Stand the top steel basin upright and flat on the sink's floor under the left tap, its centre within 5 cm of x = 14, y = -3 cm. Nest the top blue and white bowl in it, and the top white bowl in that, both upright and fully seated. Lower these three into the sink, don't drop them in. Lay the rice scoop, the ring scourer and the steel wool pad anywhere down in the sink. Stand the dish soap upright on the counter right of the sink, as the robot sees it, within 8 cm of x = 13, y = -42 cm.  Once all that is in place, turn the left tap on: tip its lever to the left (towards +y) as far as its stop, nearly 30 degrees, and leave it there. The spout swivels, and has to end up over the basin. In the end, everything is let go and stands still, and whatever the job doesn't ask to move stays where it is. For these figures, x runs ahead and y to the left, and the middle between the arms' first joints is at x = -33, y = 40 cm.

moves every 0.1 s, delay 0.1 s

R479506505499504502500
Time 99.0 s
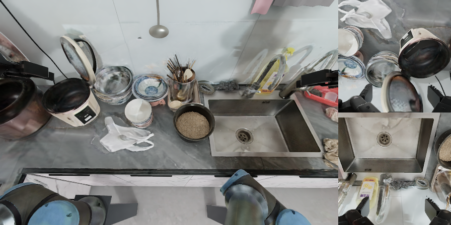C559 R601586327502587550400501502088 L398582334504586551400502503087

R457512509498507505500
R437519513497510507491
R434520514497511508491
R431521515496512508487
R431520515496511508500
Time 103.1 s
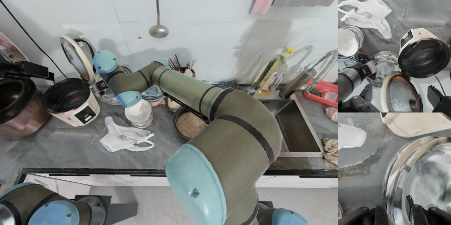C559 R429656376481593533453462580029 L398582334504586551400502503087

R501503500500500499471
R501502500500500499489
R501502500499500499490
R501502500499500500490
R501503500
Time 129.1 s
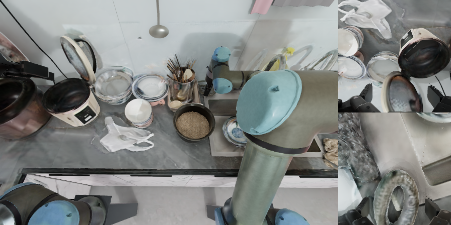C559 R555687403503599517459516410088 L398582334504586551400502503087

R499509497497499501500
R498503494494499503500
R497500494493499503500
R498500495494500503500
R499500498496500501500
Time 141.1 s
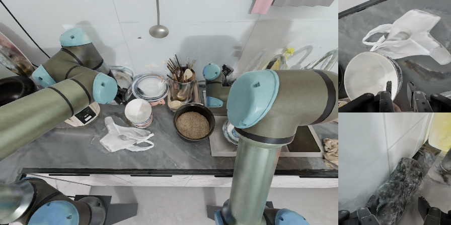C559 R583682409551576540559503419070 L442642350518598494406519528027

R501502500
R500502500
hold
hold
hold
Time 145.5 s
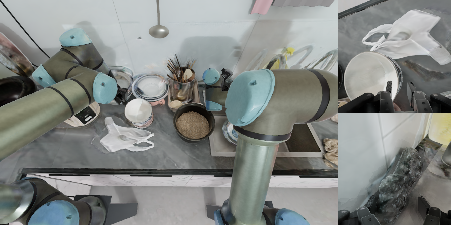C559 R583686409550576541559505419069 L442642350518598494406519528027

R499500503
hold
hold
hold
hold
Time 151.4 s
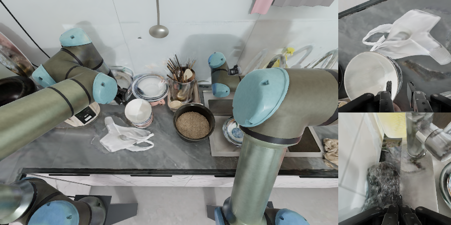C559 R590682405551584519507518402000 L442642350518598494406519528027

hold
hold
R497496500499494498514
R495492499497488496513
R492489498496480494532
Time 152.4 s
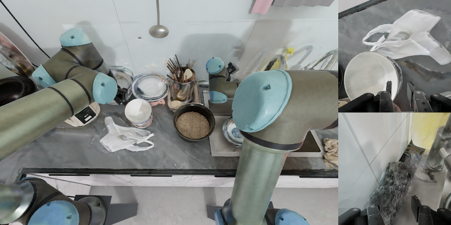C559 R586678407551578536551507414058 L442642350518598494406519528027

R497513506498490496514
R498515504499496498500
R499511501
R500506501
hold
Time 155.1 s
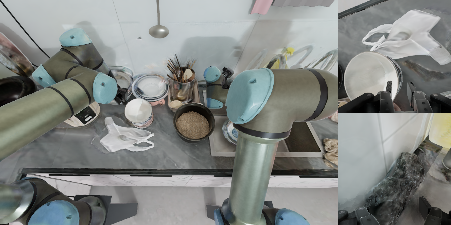C559 R585687410551577539558503419072 L442642350518598494406519528027

R500504499
R500504499
R500504499
R500504499
R500503499
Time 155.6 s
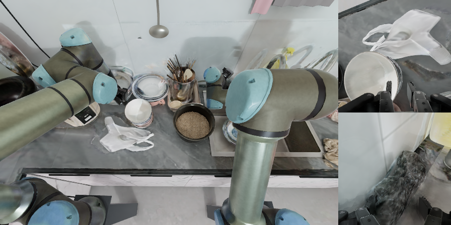C559 R585688410551576539558503419072 L442642350518598494406519528027

R500502499
R500502499
R500502499
R500502499
R500502499
R500502499
R500502499
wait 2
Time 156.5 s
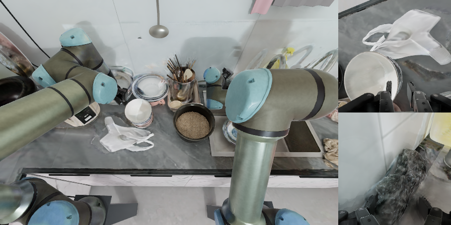C559 R585688410551577539558503419072 L442642350518598494406519528027

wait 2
R500500498
R500499497
R500498496
R500496497
R500494497
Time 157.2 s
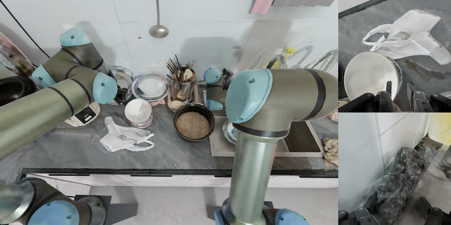C559 R585688408551577539558502419072 L442642350518598494406519528027

R500493497
R500492497
R500492497
R500494498
R500497499
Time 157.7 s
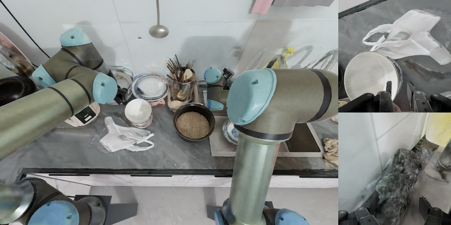C559 R585686407551577539558502419072 L442642350518598494406519528027

R500498500
R500498501
R500498501
R500498501
R500498501
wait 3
R499500502502504502492
R498500503504508504492
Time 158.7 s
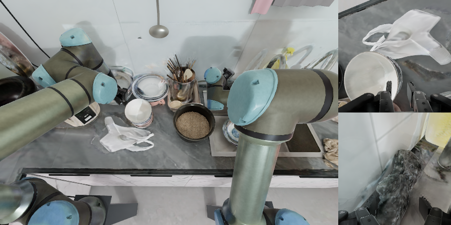C559 R585686407551577539557503418072 L442642350518598494406519528027

R497501504505512505488
R496503503505513505500
R500504503504510504500
R505504502502507503500
R509504500501503502500
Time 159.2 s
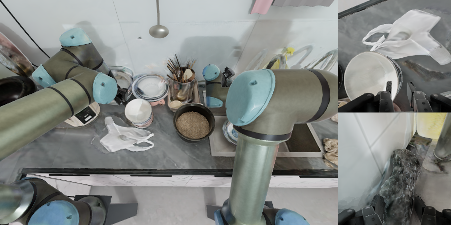C559 R585685409552577537543514411060 L442642350518598494406519528027

R510504500
R506504498500500500460
R503503499499500500460
R500503498499500500460
R500503498499500500460
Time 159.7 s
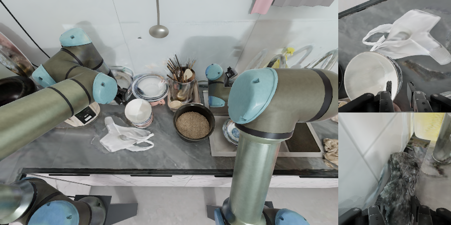C559 R587686409551578536541515410047 L442642350518598494406519528027

R500502499499500500460
R500502499499500500460
R500502499
hold
hold
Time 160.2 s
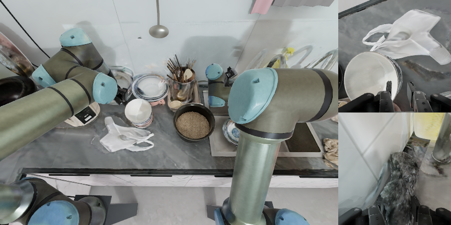C559 R587686409551578536541514410047 L442642350518598494406519528027

hold
R496494496
R491486492
R480479483
R473478477498499500460
R468481464497498500460
R467483456496497500460
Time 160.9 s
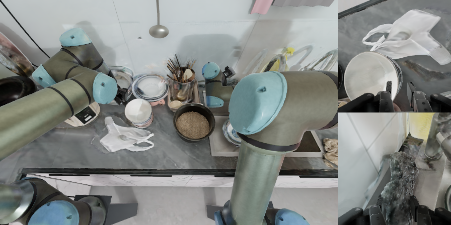C559 R579678401551579534542512410044 L442642350518598494406519528027

R473487442497497501490
R479489435497498501490
R494494429497501502490
R503497429497504501490
R515500429497508501490
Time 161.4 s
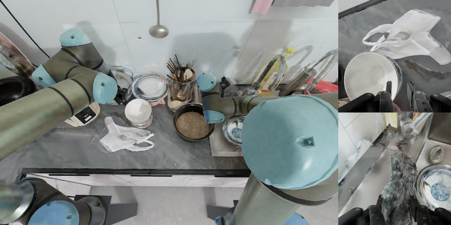C559 R571674371549582530543508410044 L442642350518598494406519528027

R519502429497510500490
R527504432497511500490
R531506434497511499490
R544512447496513500490
R554517458496514500490
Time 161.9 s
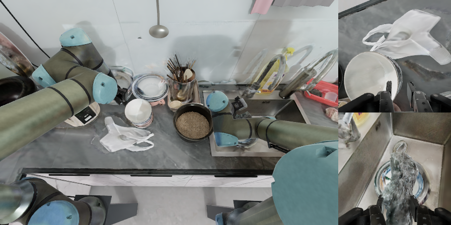C559 R584677340554583517527503404044 L442642350518598494406519528027

R564522476495514501490
R566524487496513500490
R568527495495513501490
R568527496495513501490
R568527497495513501490
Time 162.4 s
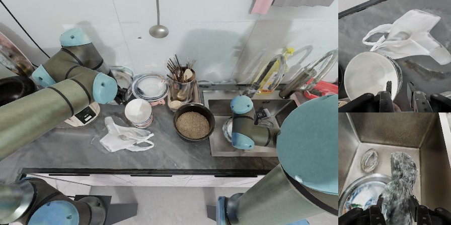C559 R614688333554584499505495400044 L442642350518598494406519528027

R567527498496512500490
R563531499496511500490
R559534499496510501490
R549541501497508501490 L503508501
R542545502498506500490 L506517501
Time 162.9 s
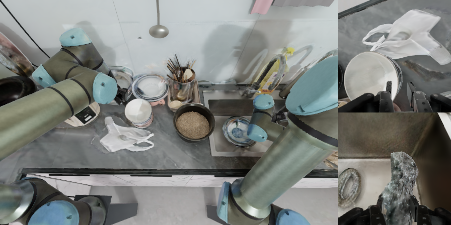C559 R642702332552584484488489401044 L442642351518598494406519528027

R530550504499504500490 L508524500
R525550504 L507524499
R517547505 L505520499
R514544505 L503516499
R509534504 L501509499500500500472
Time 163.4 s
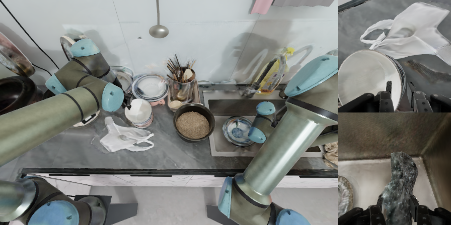C559 R653724335551584482484489402044 L445651350518598494406519528027

R507526503 L500504499500500500472
R503513501 L500501500500500500473
R501506500 L500500500500500500489
L500500500500500500495
L500500500500500500495
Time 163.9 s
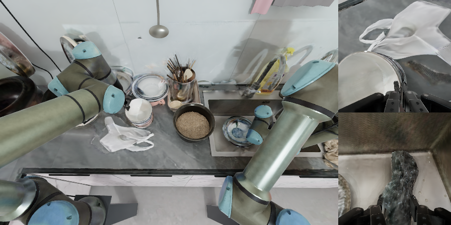C559 R655730335551584482484489402043 L445652350518598494406519528005

R500501499499500500527 L500490500500500500495
R500501500500500500527 L500480500
R500500500500500500527 L502462500
R500500501500500500519 L505453499
R496488501499500500506 L521452498500503499495
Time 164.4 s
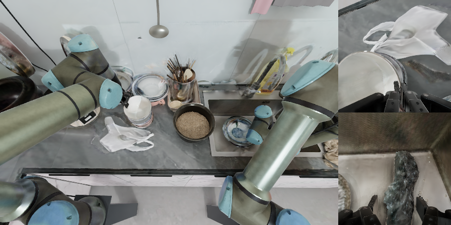C559 R655731335551584482484488402070 L445641350518598494406519528005

R493475503 L536460497500506499495
R489455502502500502500 L556479495499510499495
R487446499503500504500 L565494495498513499495
R486436489506499509500 L572505494498514499495
R486433482507497513500 L572504495498514499495
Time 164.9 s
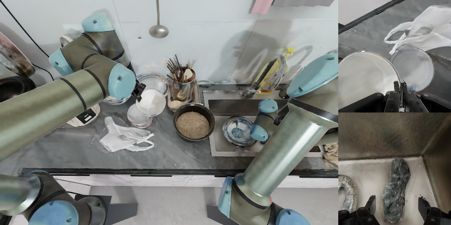C559 R650712335547587484485490402070 L469632348518598489412521542005

R486430477511501516500 L572504495498514499495
R486429480512506515500 L572504495498515499495
R487429483515517514500 L572505494498514499495
R487429487516524513500 L572505495498514499495
R488434492517531512500 L572507497498512499495
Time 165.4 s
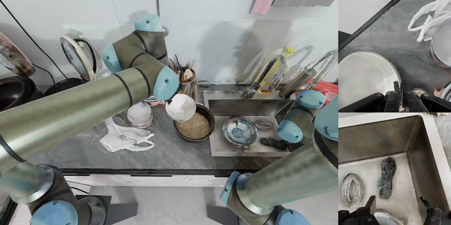C559 R643680325523597498470505405070 L503634345516597483424524560005

R490439496517534510500 L572508498499511499495
R492446499516536509500 L571511500499509499495
R493448499515536508500 L571512503499508499495
R493449500514536508500 L570515506499505500495
R492449500514536508500 L570516507499503500495
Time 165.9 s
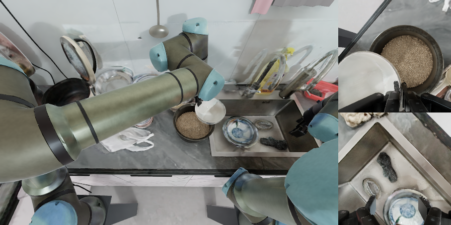C559 R639655324512598513423517439070 L536639346515597479434526570005

R492450500514536508500 L569518509
R493450500514536508500 L569519511
R493448503515536508500 L569521511
R493447506515536508500 L568521511
R493443516516535508500 L565528511
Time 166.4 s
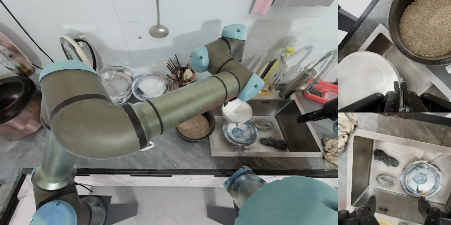C559 R635632325511595529401513496070 L568648350515596478434526571005

R494440525516534508500 L562534512
R496444542515525506500 L553546512
R498450553513516505500 L546553512
R502462565510504502494 L531563510
R503469569508498500494 L523568510
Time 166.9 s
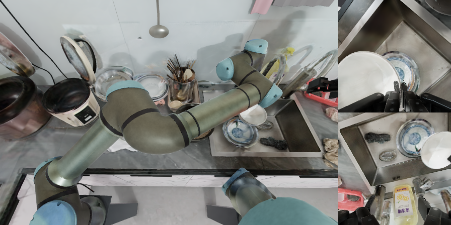C559 R634608344516588545406500533070 L592668356515596478434526571005

R504476572507494498492 L513569509
R504476572506493498500 L510568509
R506484572506493498500 L505558507
R507491573505494499500 L504551507
R508508569503496499500 L503537505
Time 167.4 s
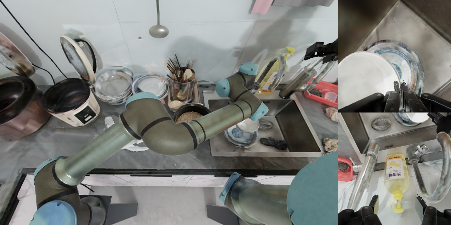C559 R637599377513583554403500523062 L596697359515596478434526571005

R510519566502497500500 L503530504
R510526553 L502515503
R509525544 L501506502
R505519530
R505515523
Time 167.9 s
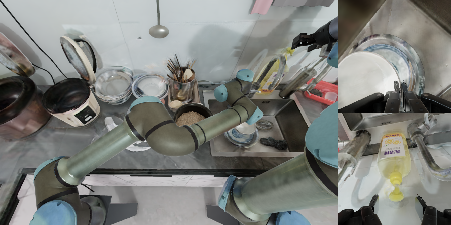C559 R642609401512582556402500521062 L597704360515596478434526571005

R502506511
R501502505
hold
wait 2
L499511500
L499523499501500501494
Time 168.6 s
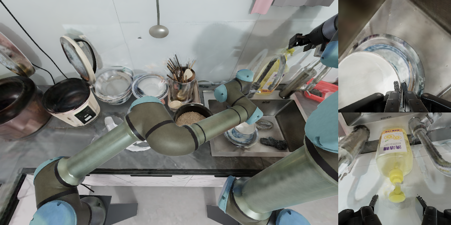C559 R642611404512582556402500521062 L597705360515596478434526571005

L500532499
L500532499
L500525499
L501518499
L500514499
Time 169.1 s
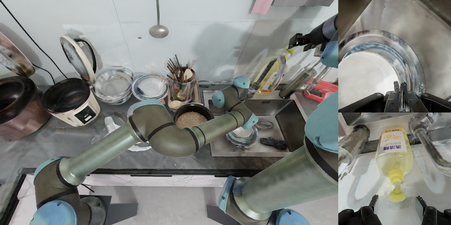C559 R642611404512582556402500521062 L597717360514597479434525571005

L501513499
L501507500
L500504499
L499503499
L499503499
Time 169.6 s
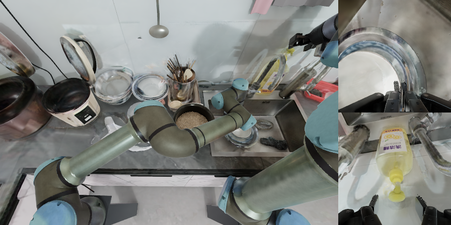C559 R642611404512582556402500521062 L597719360514597479434525571005

L499503499
L500503499
L500503499
L500503499
L499503499
L499503499
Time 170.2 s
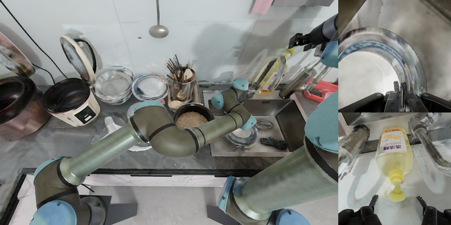C559 R642611404512582556402500521062 L597719360514597479434525571005

L499503499500500500518
L499503499500500500518
L499502499500500500518
L501499500500500500507
L499489502
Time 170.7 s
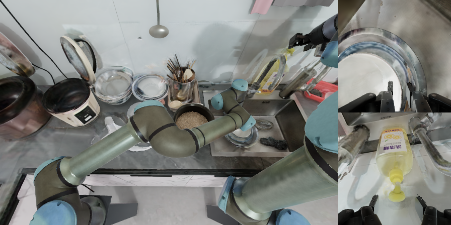C559 R642611404512582556402500521062 L597720360514597479434525571023

L498479504
L492464506500504500500
L488455507500508500500
L481443505500517499500
L476439503500523499500
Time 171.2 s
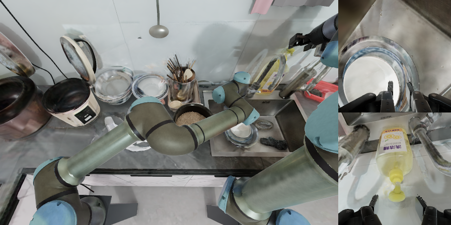C559 R642611404512582556402500521062 L592705362511597477441525577023

L469435503500528500500
L466438503500528501500
L461441505501530501500
L458444505501531501500
L454446506500533503506
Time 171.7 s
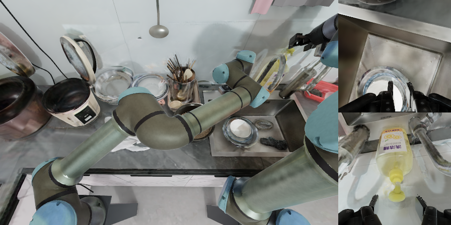C559 R642611404512582556402500521062 L576678363499597475483524595023

L452448506500533504506
L450458506499530506508
L449468504498527507500
L454488501497519510500
L460500499497514511500
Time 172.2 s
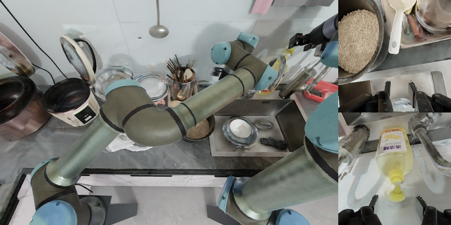C559 R642611404512582556402500521062 L553661365477595478524528593031

L471508499497507510500
L479506499498505507500
L490505500499502504500
L495503500
hold
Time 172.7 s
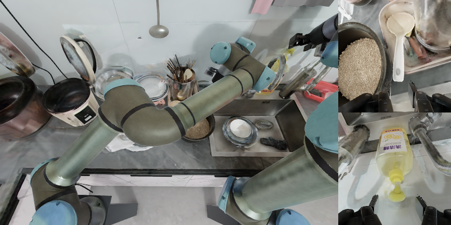C559 R642611404512582556402500521062 L545663365466591477528533590031

hold
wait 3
L502508497499501500500
L504516495
L503521493499502500500
L501520494499503500500
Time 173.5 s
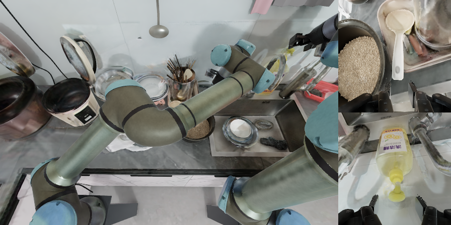C559 R642611404512582556402500521062 L546668364465591477529534590031

L497512496
L495504500
R501508508 L492500503
R502517516500499500500 L491499504
R503523520 L493497505505497498500
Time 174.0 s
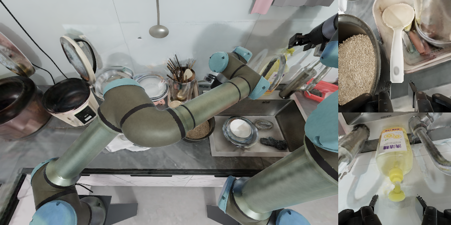C559 R643613406512582556402500520062 L543672363464590477531535589031

R503523517 L496495506510495497500
R502519513 L498494508514493496500
R502517511 L498493508515493496500
R502510506500499500460 L494494508512493497500
R501505503499499500460 L491494507508494498500
